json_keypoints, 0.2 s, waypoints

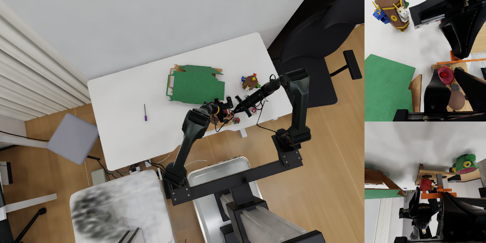R 237 -130 88, -20 79 -58, -97 -24 1, 0. L 267 -86 71, -2 -59 -81, -100 7 -3, 39. Camera 42 257 1255, 20 -6 -98, -29 -96 0
{"right": {"points": [261.0, -224.5, 156.8, 246.3, -127.2, 87.4, 226.9, -132.1, 87.6]}, "left": {"points": [269.2, -15.6, 167.9, 237.3, -84.3, 70.2, 296.5, -88.5, 71.8]}}

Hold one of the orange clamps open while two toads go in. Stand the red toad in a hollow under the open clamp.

{"right": {"points": [261.0, -224.3, 156.9, 246.3, -127.0, 87.5, 226.9, -131.9, 87.6]}, "left": {"points": [265.7, -14.5, 161.4, 237.0, -85.8, 65.5, 290.1, -89.1, 66.8]}}
